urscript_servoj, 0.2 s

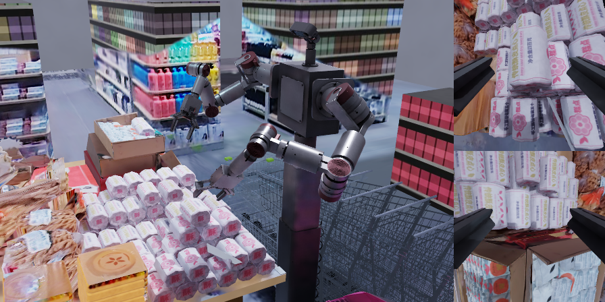R joints 144 -62 -84 -105 46 123 -68, 465 -283 364, 47 31 -82, 85 10 52, 82. L joints 41 44 -52 -87 -82 64 53, 513 284 309, 29 -63 -72, -95 -7 -32, 82. Camera 938 1675 1020, -32 -88 -34, -94 34 0
servoj([2.5082, -1.0829, -1.4708, -1.8378, 0.7995, 2.1463, -1.1836]) # right
rq_move(2) # right
servoj([0.7074, 0.7762, -0.9008, -1.5148, -1.4339, 1.1091, 0.9332]) # left
rq_move(3) # left

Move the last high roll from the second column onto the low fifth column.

rq_move(0) # right
servoj([0.7197, 0.7667, -0.9074, -1.5168, -1.4377, 1.1058, 0.9357]) # left
rq_move(0) # left
